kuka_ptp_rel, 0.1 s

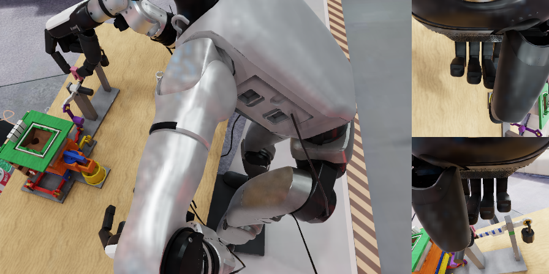R joints -63 -17 7 -34 -90 37 71, 329 -61 341, 3 47 -88, 100 -9 -1, 13, tips 5 98 210, -9 156 198, -14 79 131, -32 79 122, -51 87 115. L joints -21 87 -80 -10 -61 -64 40, 139 200 279, 56 -83 -7, -71 -52 48, 59, tips -52 -77 190, -71 -190 183, -50 -79 119, -66 -78 108, -83 -83 96. Camera -54 359 879, 8 -48 -87, -99 -17 0

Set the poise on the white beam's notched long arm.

R: PTP_REL {A1 0.29, A2 0.02, A3 0.05, A4 0.14, A5 0.30, A6 -0.13, A7 -0.76}
R: GRIP(0.0)
L: GRIP(62.1)
